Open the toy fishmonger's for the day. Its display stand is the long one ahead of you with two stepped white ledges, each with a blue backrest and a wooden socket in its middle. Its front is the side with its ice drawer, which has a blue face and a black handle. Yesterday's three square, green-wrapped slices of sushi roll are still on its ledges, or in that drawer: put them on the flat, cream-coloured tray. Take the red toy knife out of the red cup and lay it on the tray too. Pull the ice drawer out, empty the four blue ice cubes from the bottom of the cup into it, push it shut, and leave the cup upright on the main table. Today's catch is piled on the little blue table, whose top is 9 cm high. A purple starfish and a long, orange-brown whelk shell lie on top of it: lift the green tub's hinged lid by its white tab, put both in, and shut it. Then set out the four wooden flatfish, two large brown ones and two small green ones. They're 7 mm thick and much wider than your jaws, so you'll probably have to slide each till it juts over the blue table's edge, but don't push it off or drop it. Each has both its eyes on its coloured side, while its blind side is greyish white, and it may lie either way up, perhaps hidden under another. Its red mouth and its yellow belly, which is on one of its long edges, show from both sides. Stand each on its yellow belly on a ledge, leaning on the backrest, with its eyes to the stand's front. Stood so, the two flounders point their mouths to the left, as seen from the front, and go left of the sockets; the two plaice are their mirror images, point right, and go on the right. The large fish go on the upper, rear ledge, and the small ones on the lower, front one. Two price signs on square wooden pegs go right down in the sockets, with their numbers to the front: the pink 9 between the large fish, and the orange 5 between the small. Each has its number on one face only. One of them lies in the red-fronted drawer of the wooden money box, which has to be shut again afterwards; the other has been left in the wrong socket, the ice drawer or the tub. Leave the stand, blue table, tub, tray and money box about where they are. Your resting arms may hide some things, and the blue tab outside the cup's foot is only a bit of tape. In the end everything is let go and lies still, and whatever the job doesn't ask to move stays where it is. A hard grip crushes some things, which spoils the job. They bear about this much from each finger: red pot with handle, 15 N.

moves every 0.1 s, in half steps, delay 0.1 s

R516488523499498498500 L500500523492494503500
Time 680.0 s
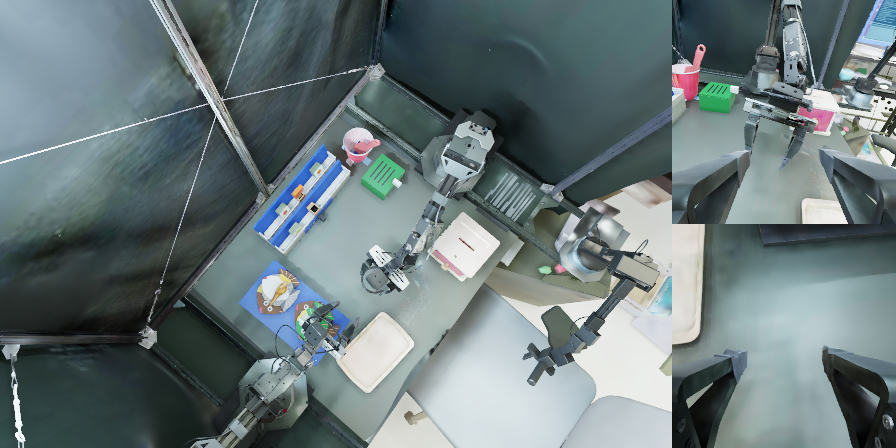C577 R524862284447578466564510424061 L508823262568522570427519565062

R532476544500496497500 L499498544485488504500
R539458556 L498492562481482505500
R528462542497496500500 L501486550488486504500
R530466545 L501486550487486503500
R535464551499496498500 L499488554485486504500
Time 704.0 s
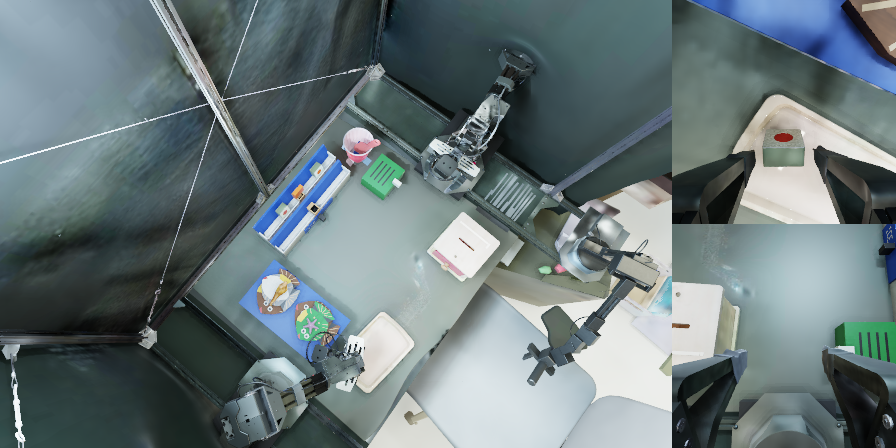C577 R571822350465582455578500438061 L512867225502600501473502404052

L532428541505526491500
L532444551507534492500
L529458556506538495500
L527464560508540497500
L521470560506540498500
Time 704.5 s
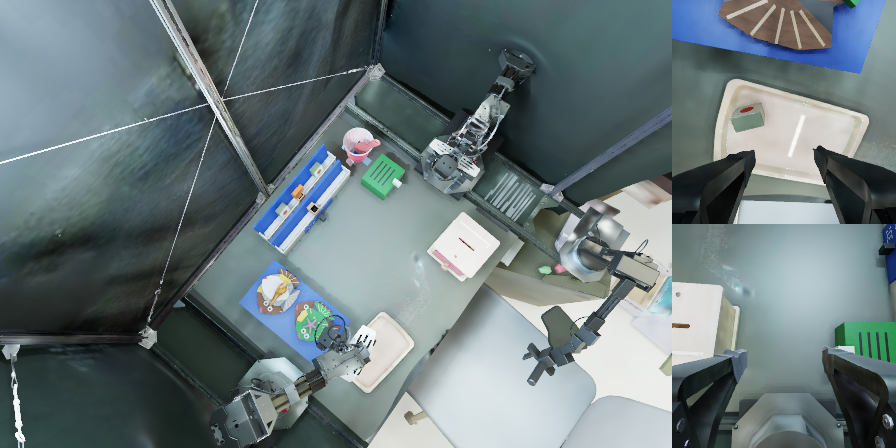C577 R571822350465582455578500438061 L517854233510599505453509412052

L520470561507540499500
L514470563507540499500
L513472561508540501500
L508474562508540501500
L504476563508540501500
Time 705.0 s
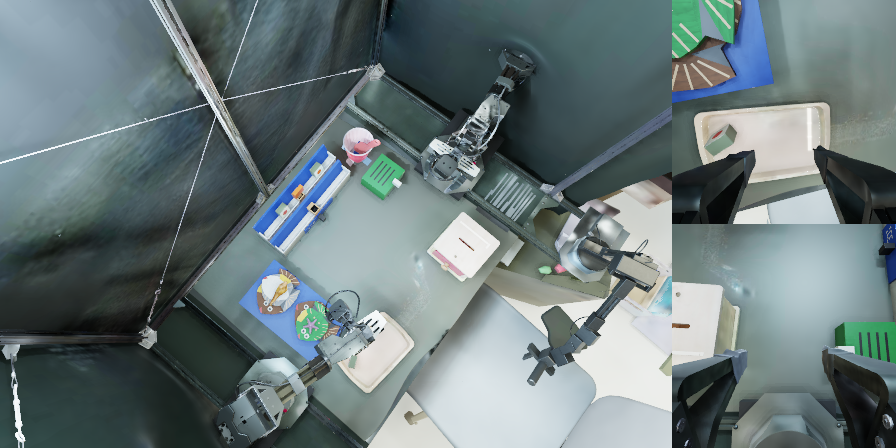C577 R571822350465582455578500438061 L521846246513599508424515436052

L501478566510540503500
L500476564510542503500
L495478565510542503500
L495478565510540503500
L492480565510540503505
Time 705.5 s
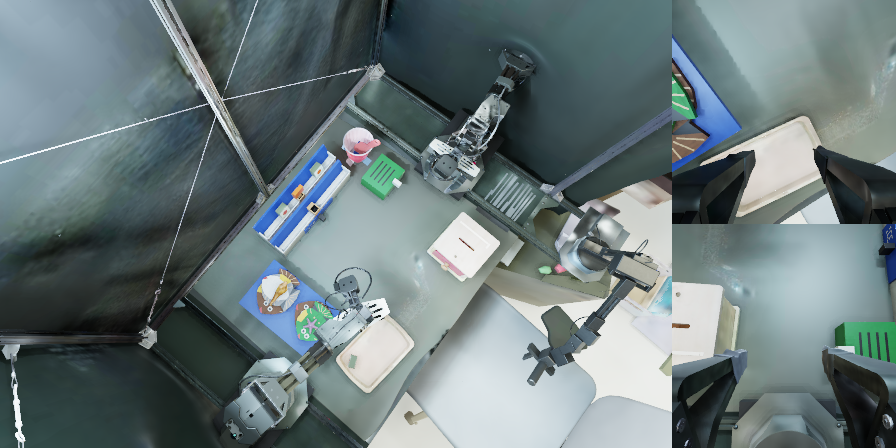C577 R571822350465582455578500438061 L520841259514598511407517467052

L490480564508540504505
L486480567509540505500
L484480566509540505500
L481480566511542504500
L481480566510542503500
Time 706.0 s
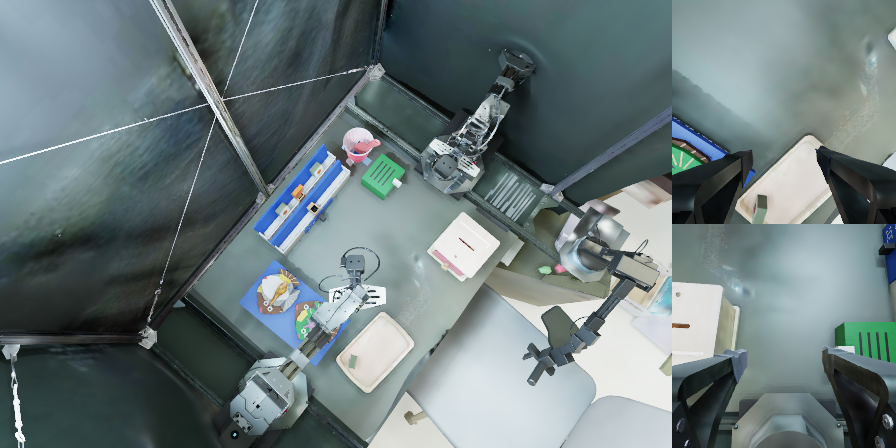C577 R571822350465582455578500438061 L516837273515598513401515501056

L478480566508540504500
L475482565509540505500
L474482564509540505500
L471484564509540505500
L468484563509540505500
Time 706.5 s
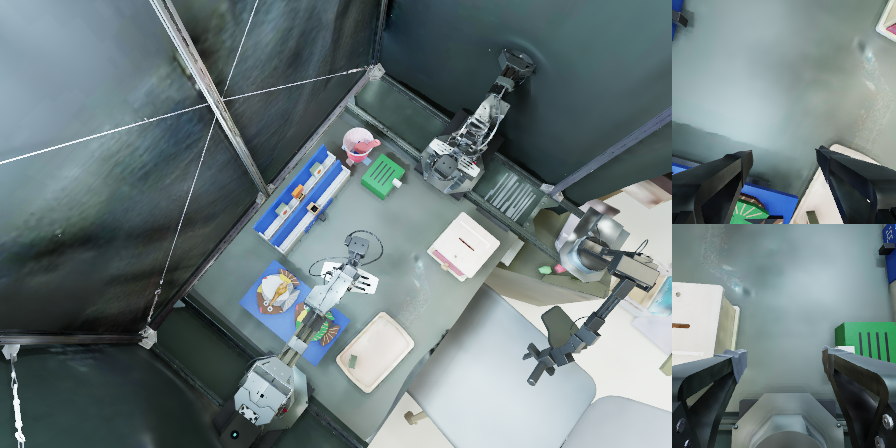C577 R571822350465582455578500438061 L511834284515598515406510531056

L466484563509540505500
L466482560509540505500
L463484560509540505500
L462484558509540505500
L460484559508540504500
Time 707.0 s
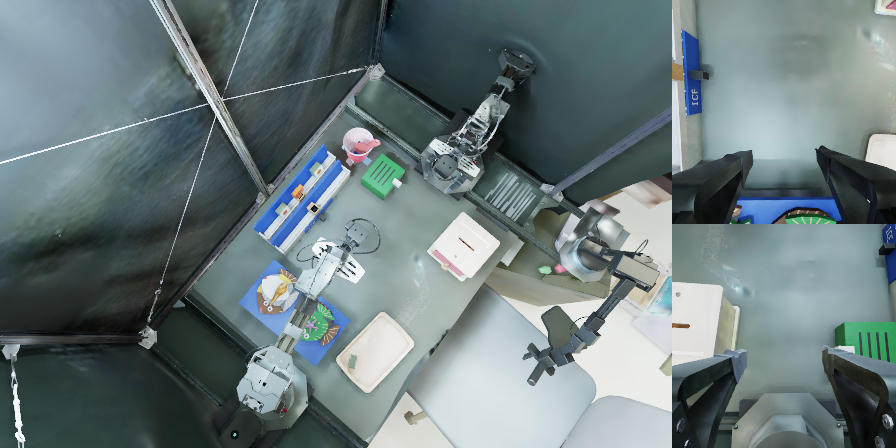C577 R571822350465582455578500438061 L502831298514598517423501564056

L459484558509542505500
L456484557509540505500
L455488553509540505500
L454486552507540505500
L452488548507540505500
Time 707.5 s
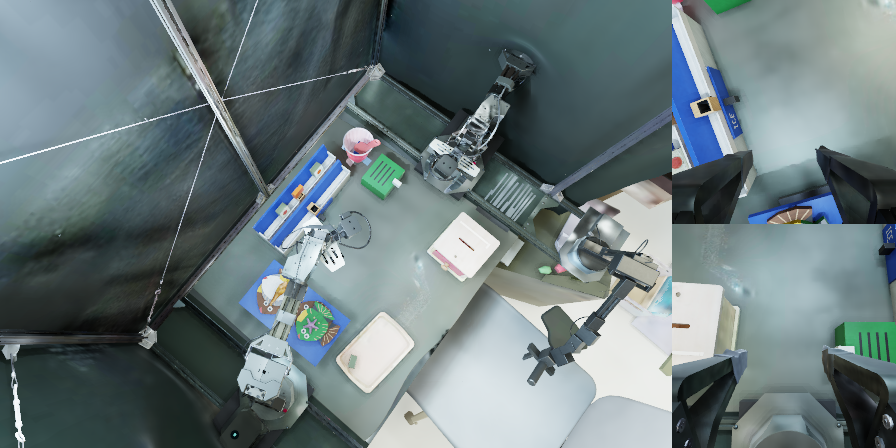C577 R571822350465582455578500438061 L492830309514597518449492586056

L450486547509540505500
L448488546509542505500
L446490545508542507500
L447490542507540505500
L445488541507540505500
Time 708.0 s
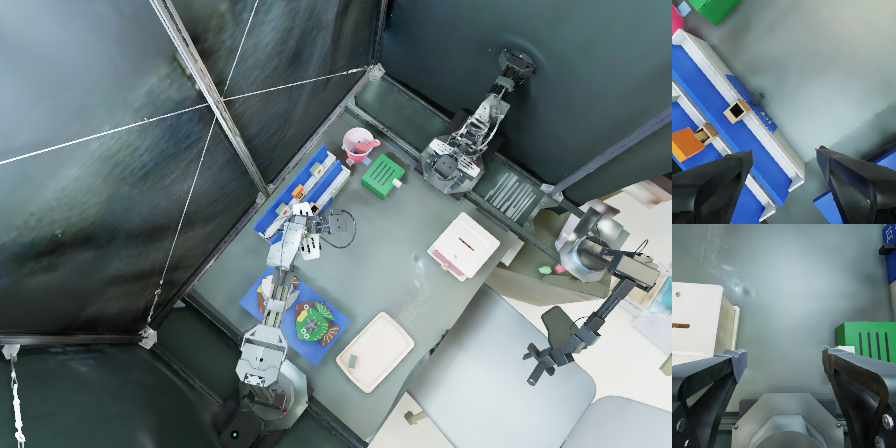C577 R571822350465582455578500438061 L481829317514597518479485597056

L444492536507540505500
L443494535507540505500
L441496531507540505500
L438496528505540506500
L440498524504542505500
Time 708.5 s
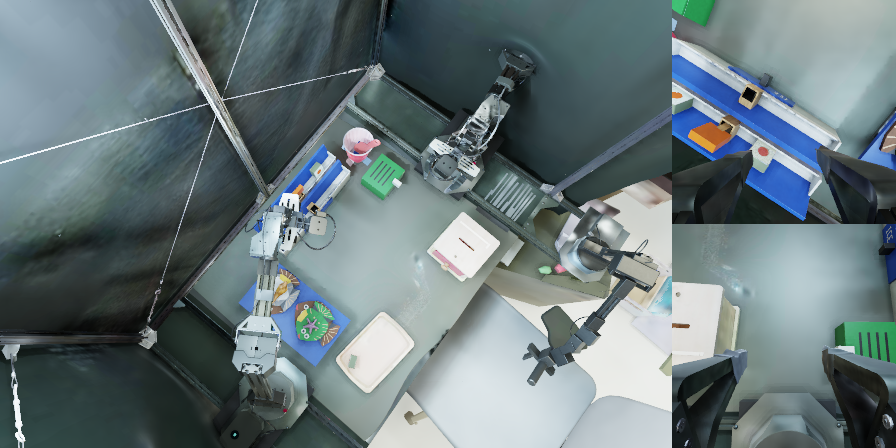C577 R571822350465582455578500438061 L467829325513598517516481597056

L438500521504542505500
L437506517502540503500
L441508513500538503500
L461504508500526500500
L472508499497520500500
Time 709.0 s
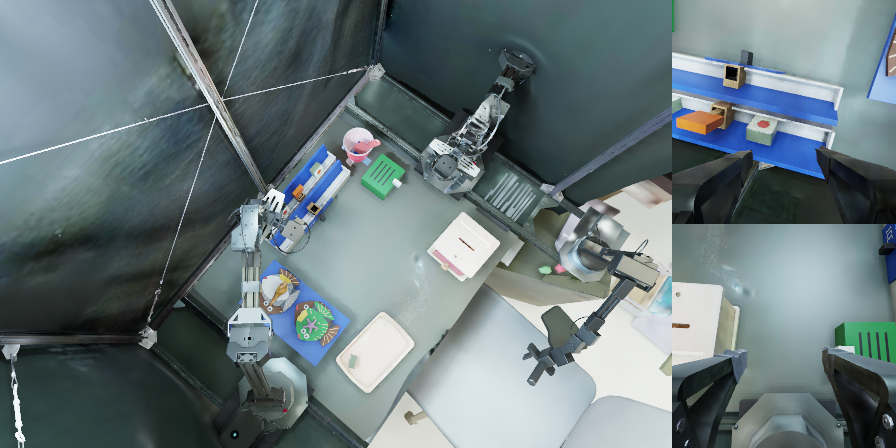C577 R571822350465582455578500438061 L453831328513598513547482587056

L481512495497518500500
L482514494496516498500
L483512495496512498500
L485514494496510498500
L487512493496510498500
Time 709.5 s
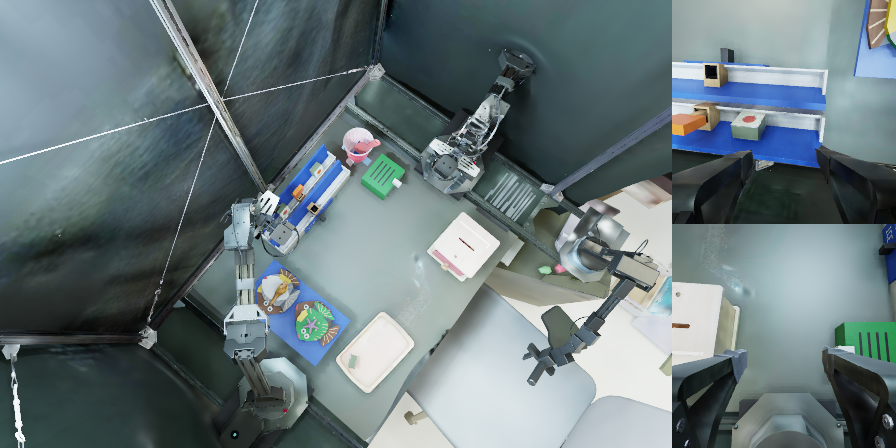C577 R571822350465582455578500438061 L448834327514599509558485580056

L489510493496508498500
L495514494496506498500
L502518496
L505516496496502498500
L503510498
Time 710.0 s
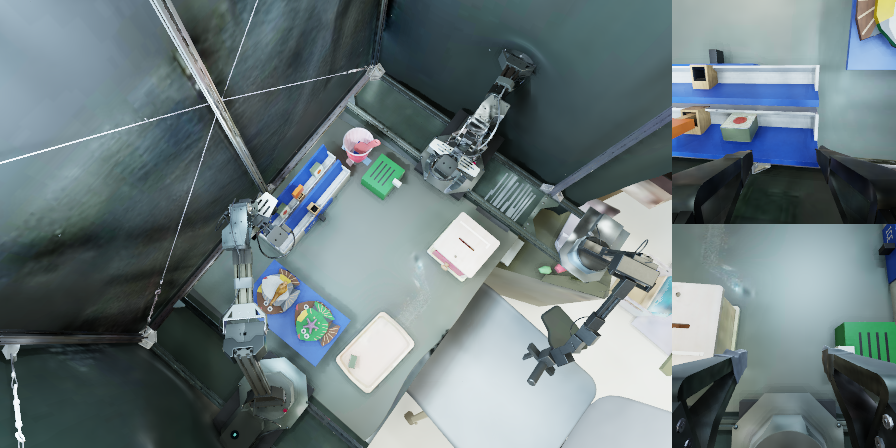C577 R571822350465582455578500438061 L446836326514599507561486578056

L504504499
L503502498
L506500498
hold
L504500499
L503500498
hold
L506498501
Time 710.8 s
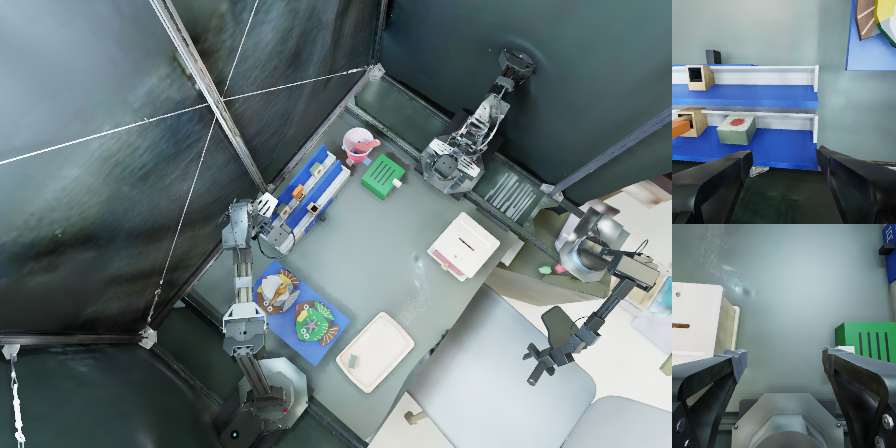C577 R571822350465582455578500438061 L446838326514599506561487578056

L504498499
L506500501
hold
L506498501
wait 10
L519498524
L537496547503500500500
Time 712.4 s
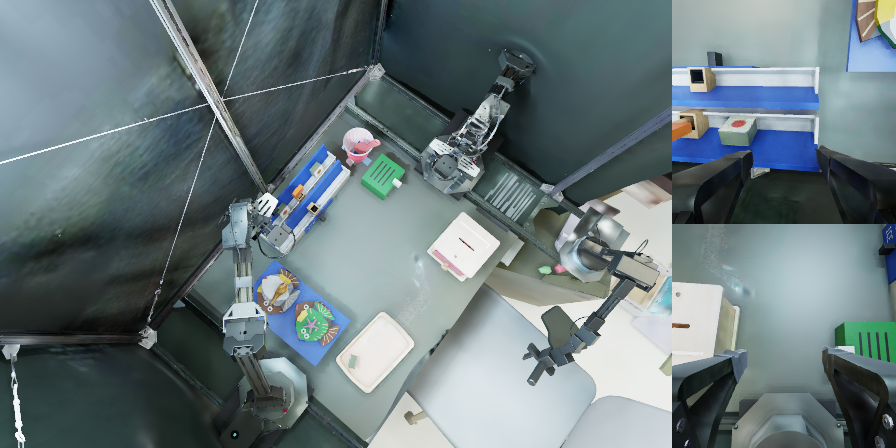C577 R571822350465582455578500438061 L447837327515599506561487578056

L546496548
L552506546
L544514547503500500500
L534534534
L522542518
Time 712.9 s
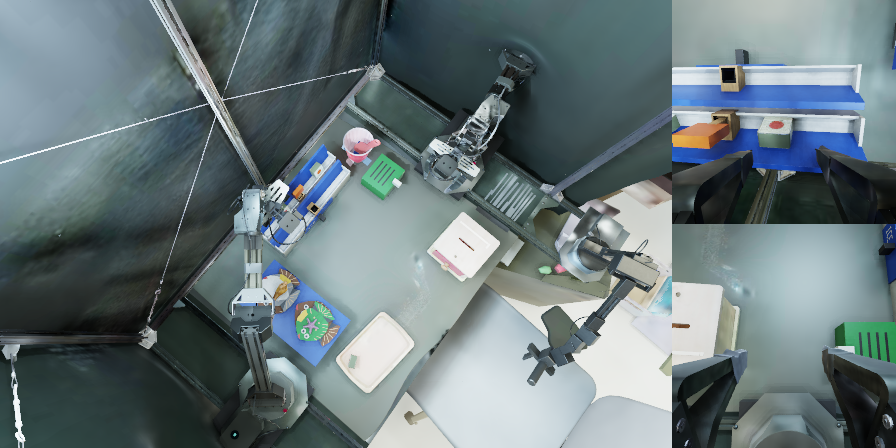C577 R571822350465582455578500438061 L455839337515599507562486577056

L515540509498498501500
L508540501
L510538497
L509532495
L508528494
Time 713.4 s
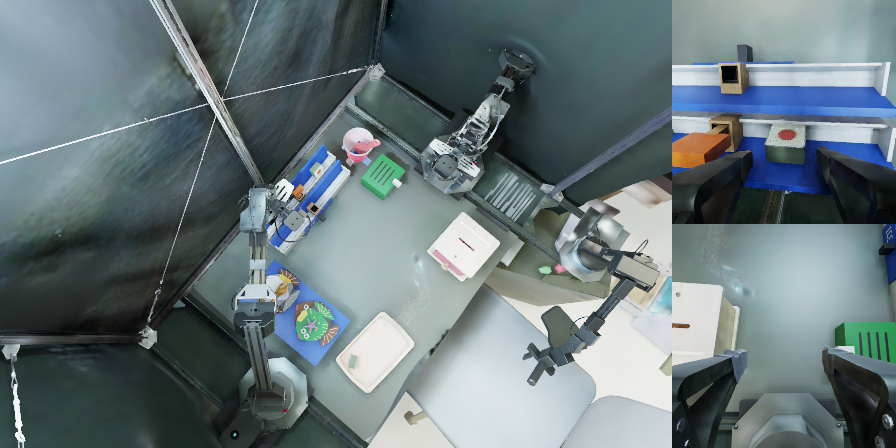C577 R571822350465582455578500438061 L457846340515599507561485578056

L506524495
L506522495
L505518493
L499514493
L497514492
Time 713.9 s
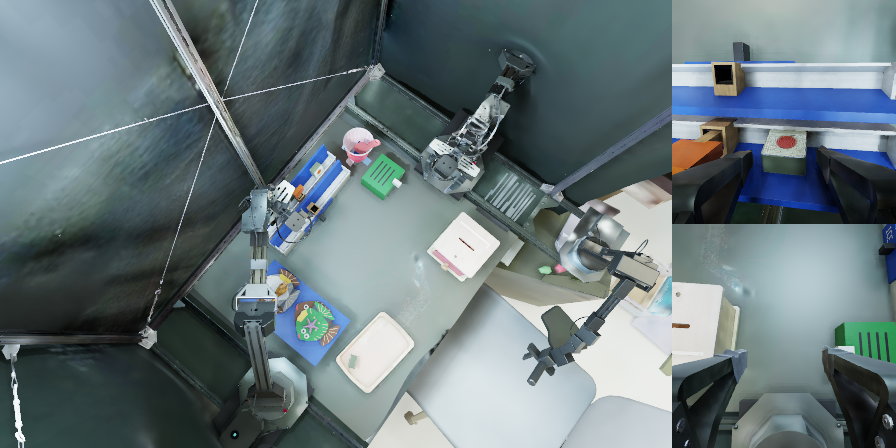C577 R571822350465582455578500438061 L457850340515599507561485578056

L497508492
L495508494
L498506494497500500472
L498504494497500500472
L498504494498500501484
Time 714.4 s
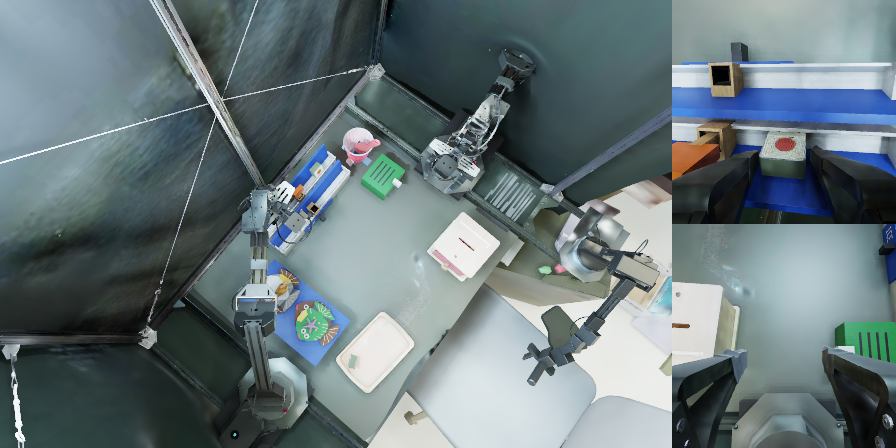C577 R571822350465582455578500438061 L457851340515599507561486578042

L499504496500500500490
L499504496497500500490
L498504494497500500491
L498504497
L498504497
L498506497
L499504496
L498502494
L499504496
L498504497
L498504497
L498504497
L499504496
L498504497
L498504497
L499504496
L496504495
L498504497
L499504496
L500502497
L499504496
L498504497
L499504496
L499504496
L499504496
L498504497
L499504496
L499502496
L505470496500500500490
L507434499503500500490
L511404494
L513388490
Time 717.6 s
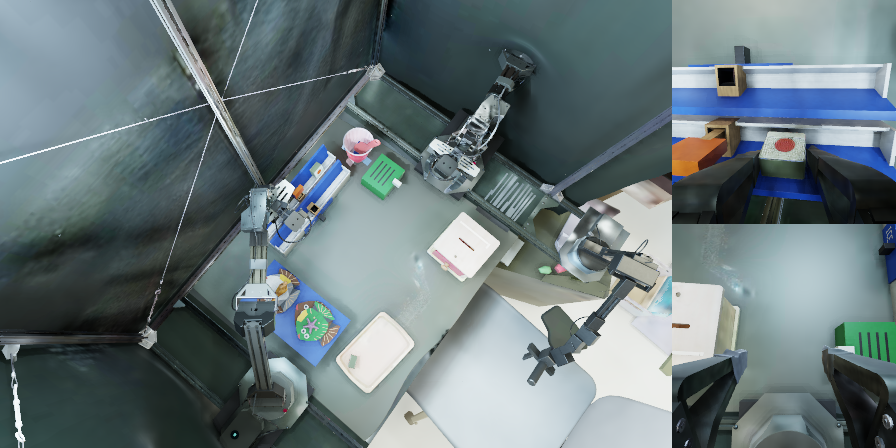C577 R571822350465582455578500438061 L457846339515599506562486577039

L524386469502498503490
L533386448501496504490
L542402437504494505490
L545422431505494506490
L542444434505492506490
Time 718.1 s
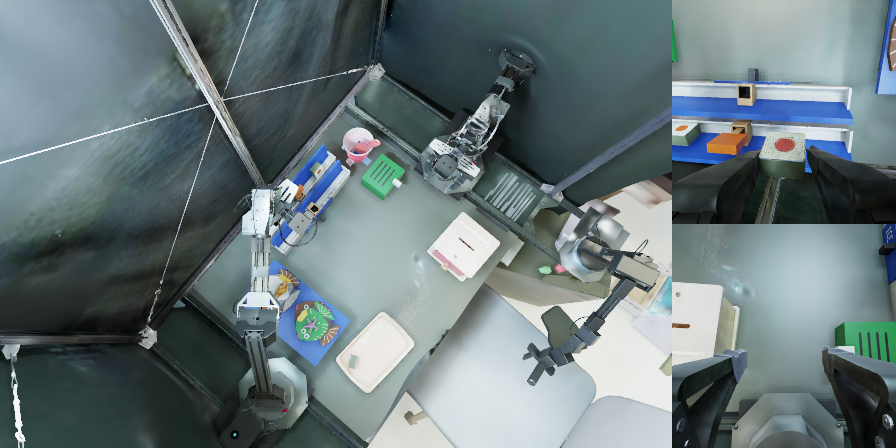C577 R571822350465582455578500438061 L462826331512599506560488579039

L542460431503492508490
L542470424501492507490
L542476424501492507490
L543482423503492508490
L545486421503494508490
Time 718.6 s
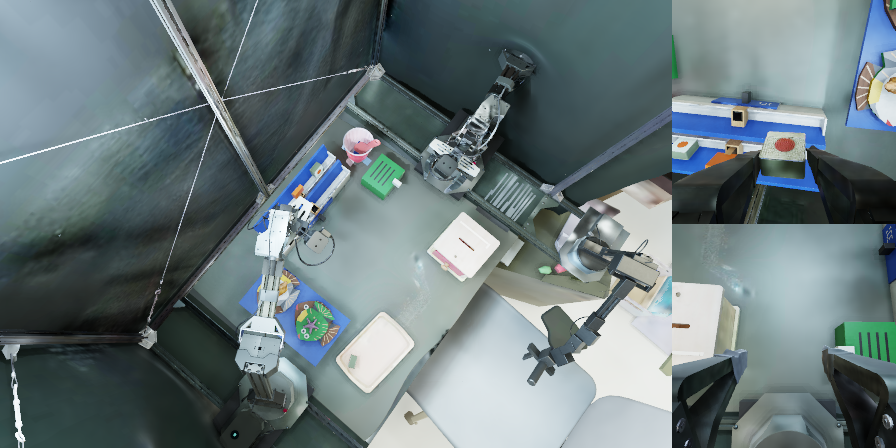C577 R571822350465582455578500438061 L471820317507599508555490583039

L545494421502494509490
L529496446501496504490
L529502446501496504490
L530504438501492507490
L539506426501492507490
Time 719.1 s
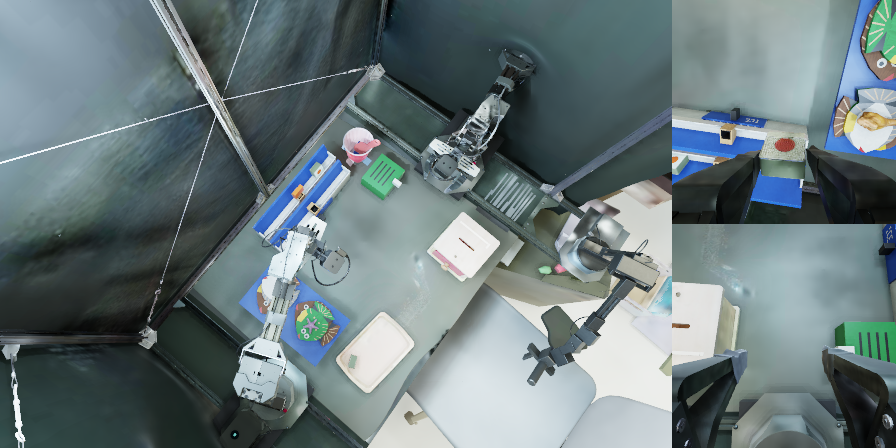C577 R571822350465582455578500438061 L479819304502600509551492586039

L532504447
L528508448501496504490
L529512439501492507490
L539516426501492507490
L529512446501498507490
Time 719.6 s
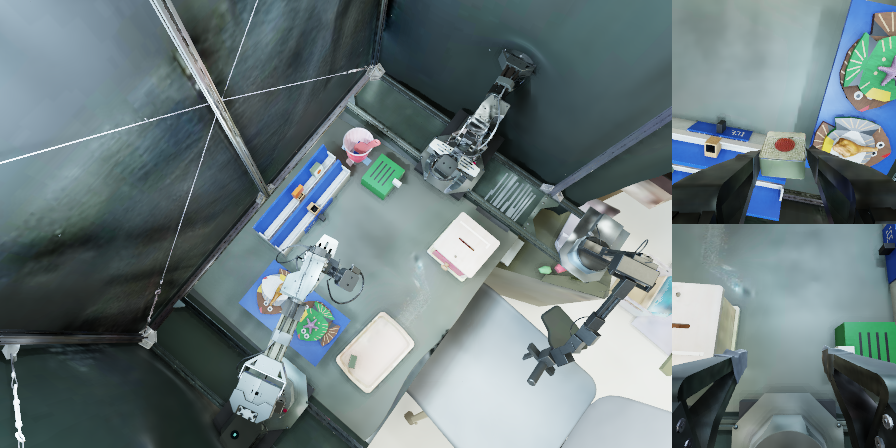C577 R571822350465582455578500438061 L486820291498600509546493588039

L526514446501498507490
L527520441501492507490
L535522429501492507490
L529516449
L524518450502498506490
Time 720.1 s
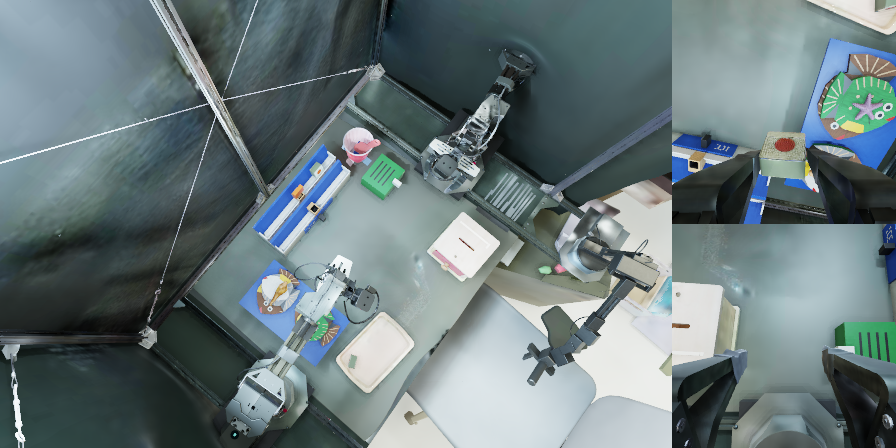C577 R571822350465582455578500438061 L494823278493599509543495590039

L527524443501494507490
L537528430501494507490
L526522449501498507490
L523524451501498507490
L524530446501494507490
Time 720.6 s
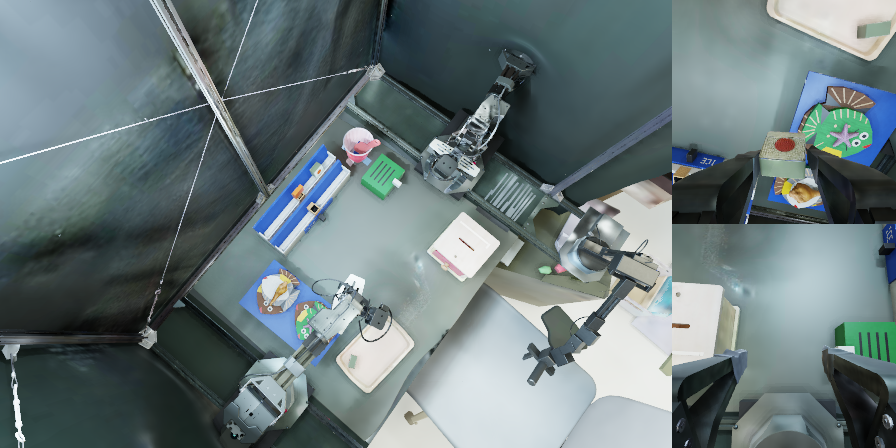C577 R571822350465582455578500438061 L501827267489599509540496592039

L534536433501494507490
L523526451502498506490
L518532455501498507490
L520542451500494510490
L527552441499494511490
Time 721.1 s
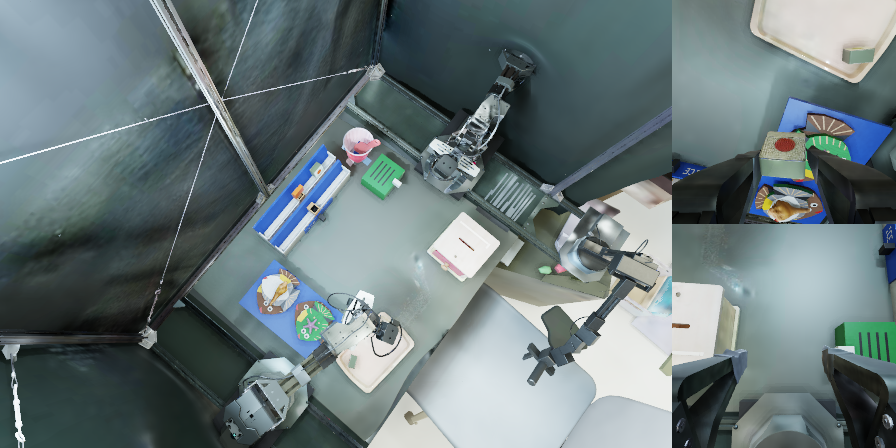C577 R571822350465582455578500438061 L507832257485599509535497594039

L521544453499498511490
L520548454499498508490
L520554451499494508490
L524562440500494510490
L517546456501498507490
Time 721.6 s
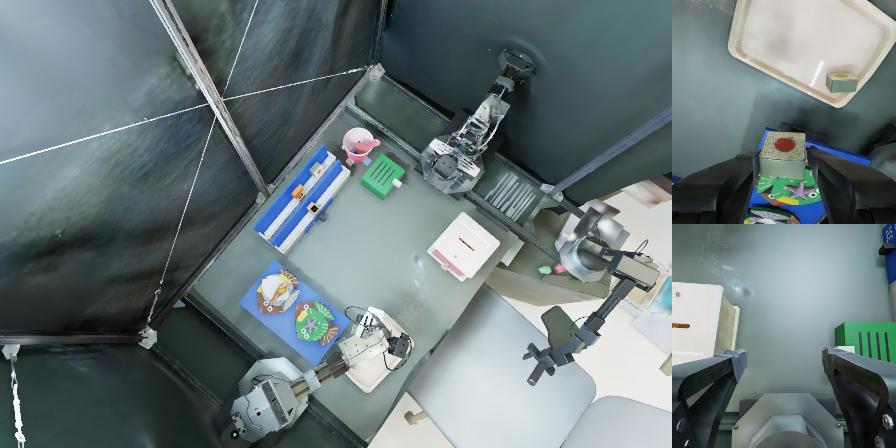C577 R571822350465582455578500438061 L513841246481598508531498595039

L513552462501500507490
L510564461499496508490
L514576453499496508490
L508556465499498506490
L503562475
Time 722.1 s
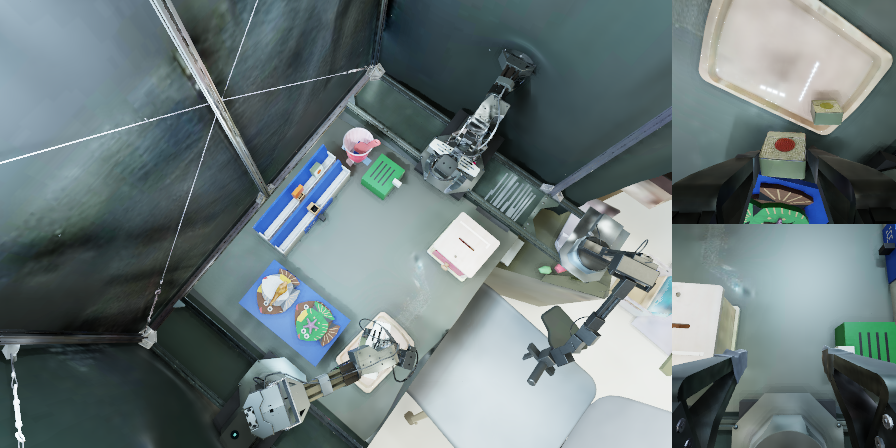C577 R571822350465582455578500438061 L518851237478597507529499596039

L498570481501498507490
L498574478501498507490
L496558482
L493548491
L486544496
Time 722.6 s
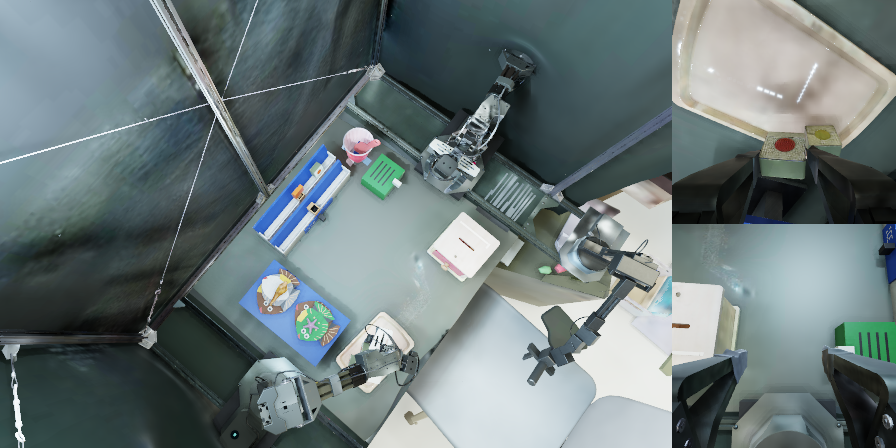C577 R571822350465582455578500438061 L520863234477597507527499596039

L485542497
L483538498
L484532500
L486526498
L492510503501500502490
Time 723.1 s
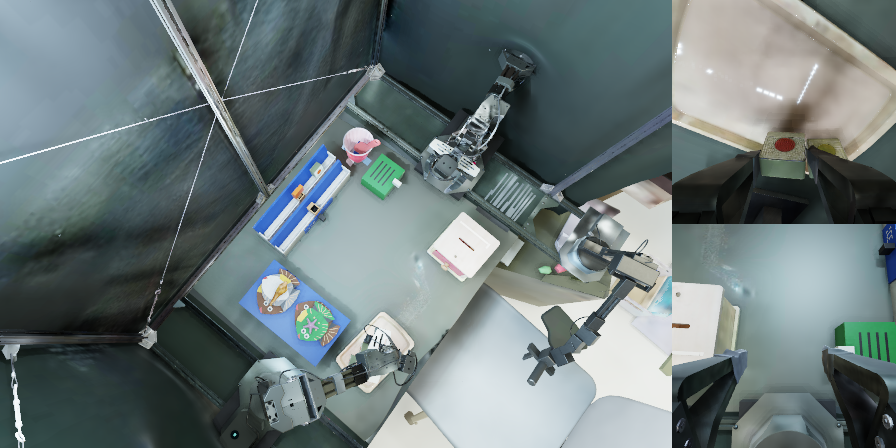C577 R571822350465582455578500438061 L520868234477597507527499596039

L497500510503498500490
L499498508
L497498505
L497500505
L497500505
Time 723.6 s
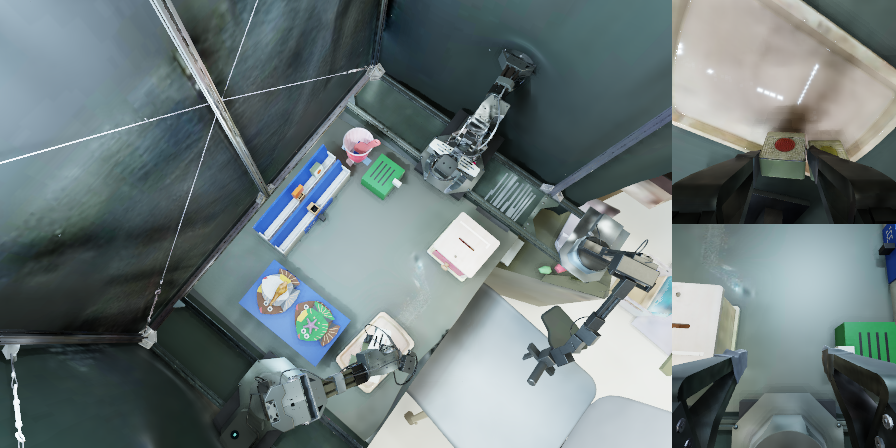C577 R571822350465582455578500438061 L520869234477597508528499596039

L497500505
L497500505
L497500505
L497500502
L497500502
L497500505
L497500502
L497500502
L497502502
hold
L500506503
L499512506
L501516507
L498516507
L495516504
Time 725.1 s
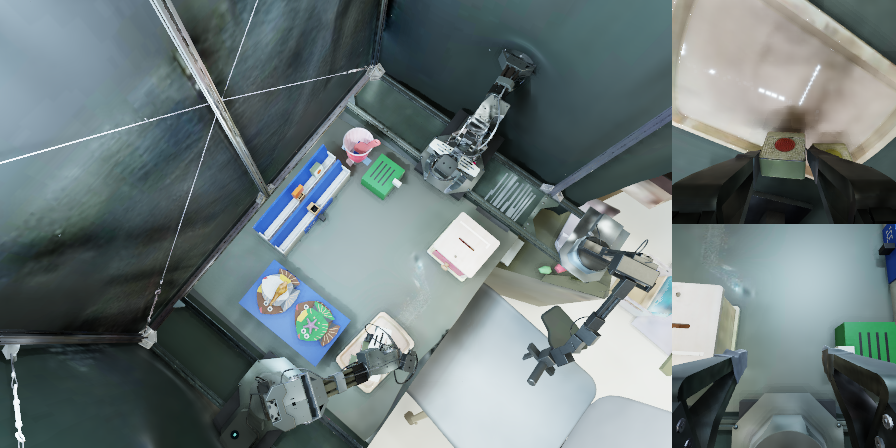C577 R571822350465582455578500438061 L520870235477597508527498596038

L493518501498500504490
L489520499
L486520498
L486520498
L500500500500500500490
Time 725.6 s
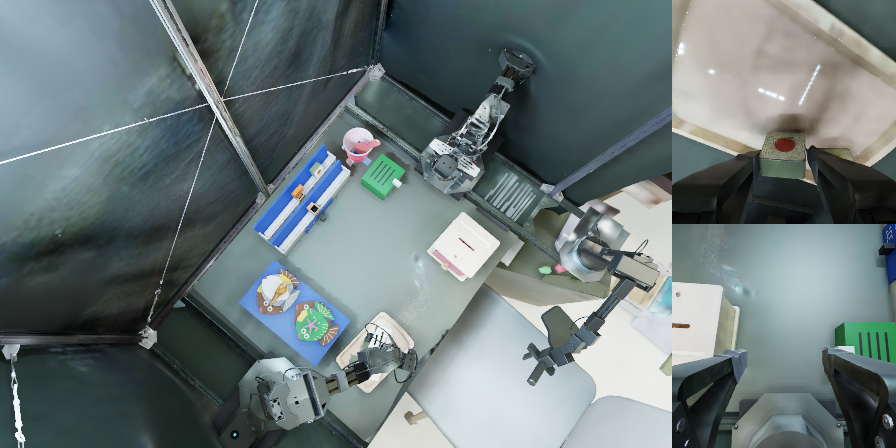C577 R571822350465582455578500438061 L520872235477597508527498596038

L500500500
hold
hold
R474502505500512497500 L497502500500500500514
R449504510501524492500
R424506519499540488500 L500502500500500500511
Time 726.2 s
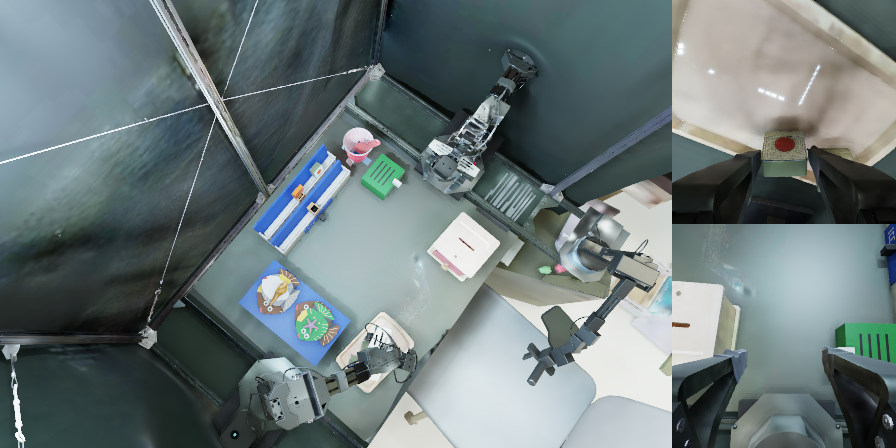C577 R569822351465583456577499437061 L520872235477597508527498596045

R418502522497542490500
R444500513497528492500
R450500511498524494500 L503472498
R446500512498526494500 L512442496500500497500
R441500516498528494500 L516428495
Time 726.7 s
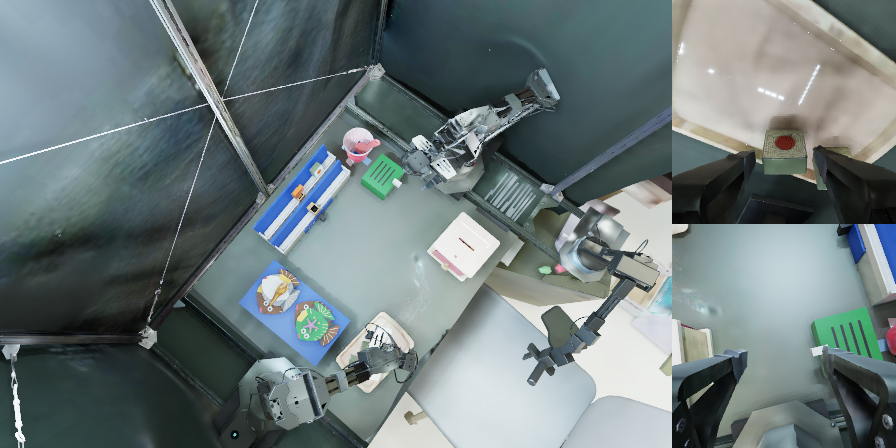C577 R556825355461586466559495419061 L521870235477597508527499596052

R435500521498530494500 L495426494499500496500
R432500523499532493500 L471428489498498494500
R440500521501530494500 L465440492498498494500
R444498519500528497500 L453446492496496495500
R442498517500528497500 L441448490495496494500
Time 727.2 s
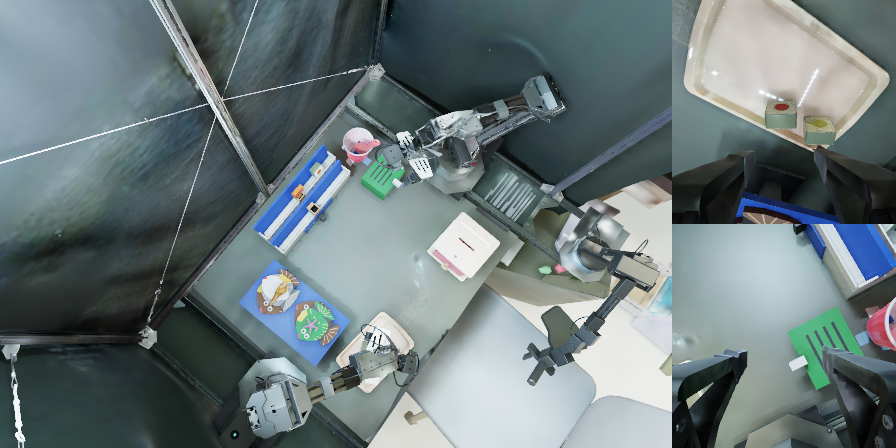C577 R543827359460588475539492408061 L518855234481598507525498597052

R439498520499530496500 L434444488497494492500
R457496513499520498500 L454466490496496495500
R458494515499518498500 L453466489496496495500
R451494518500524497500 L447460488495496494500
R440496521500530497500 L436450487497496492500
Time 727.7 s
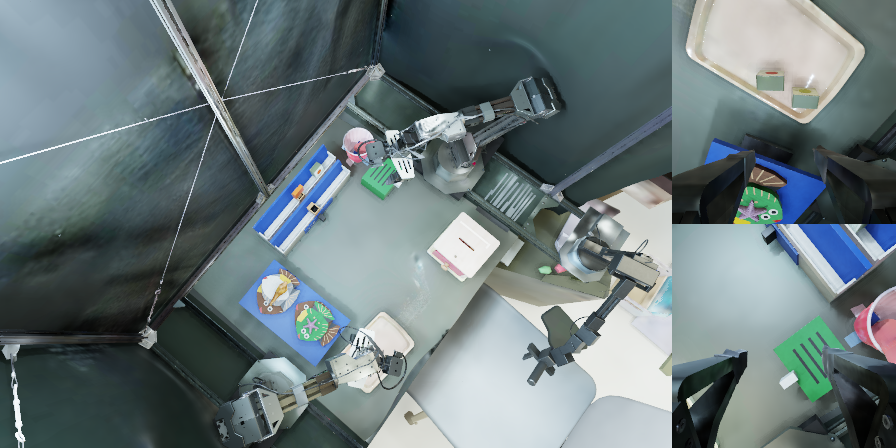C577 R533829362461591482523491403061 L508844232487599505521498598052

R458494515500520500500 L454470490496496495500
R458492515500518500500 L456468489495496497500
R449492520500522497500 L450462488495496497500
R442494523500528497500 L440452486495494494500
R458492518500520500500 L457470491496496495500
